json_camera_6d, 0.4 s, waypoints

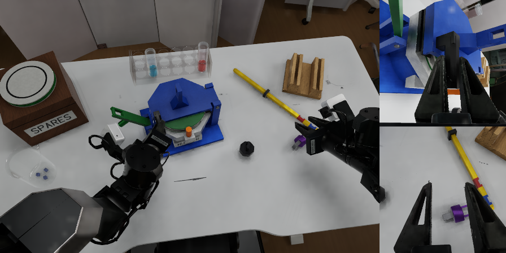R 280 -7 682, -35 -41 84, 91 -38 19, 34. L -71 1 651, 18 -68 71, 54 -54 -65, 16. Camera 721, 0 -45 -89
{"right": {"position": [0.280, -0.007, 0.682], "rotation": [-0.242, -0.830, -0.503, 0.906, -0.379, 0.189], "gripper": 0.034}, "left": {"position": [-0.071, 0.001, 0.651], "rotation": [-0.821, -0.503, -0.271, 0.543, -0.538, -0.645], "gripper": 0.016}}

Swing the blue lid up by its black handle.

{"right": {"position": [0.277, 0.011, 0.653], "rotation": [-0.216, -0.840, -0.498, 0.927, -0.336, 0.165], "gripper": 0.034}, "left": {"position": [-0.040, -0.036, 0.597], "rotation": [-0.835, -0.450, -0.317, 0.538, -0.545, -0.643], "gripper": 0.012}}
